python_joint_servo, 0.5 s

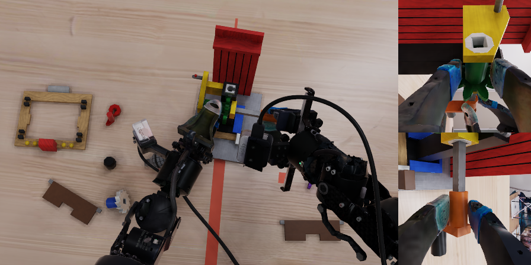R joints 24 39 -54 84 -17 14 -13, 355 -75 124, 66 43 -62, 71 -7 70, 16. L joints -6 6 9 47 -82 -38 8, 364 10 122, 92 -38 1, -1 0 100, 26. Camera 45 9 909, 33 3 -94, 9 -100 0
right.servo_j([0.412, 0.678, -0.951, 1.466, -0.302, 0.247, -0.226])
right.gripper.move(0.016)
left.servo_j([-0.109, 0.109, 0.153, 0.815, -1.435, -0.671, 0.145])
left.gripper.move(0.026)

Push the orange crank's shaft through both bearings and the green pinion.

right.servo_j([0.421, 0.657, -0.960, 1.487, -0.308, 0.262, -0.289])
right.gripper.move(0.000)
left.servo_j([-0.109, 0.109, 0.153, 0.817, -1.436, -0.670, 0.145])
